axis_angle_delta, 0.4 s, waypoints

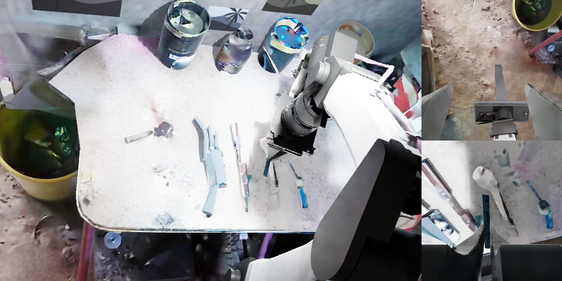R 249 -335 61, 15 -10 -98, -41 -91 3, 6. L 277 272 315, 46 1 -89, 0 -100 -1, 87. Camera -3 7 711, 37 -31 -88, -12 -95 28

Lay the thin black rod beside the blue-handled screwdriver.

right position: -3.9 -10.5 0.1; rotation: 0.06 -0.15 0.99 19.8; gripper: 0.0
left position: 0.0 0.0 0.0; rotation: 0.09 -0.87 -0.48 0.1
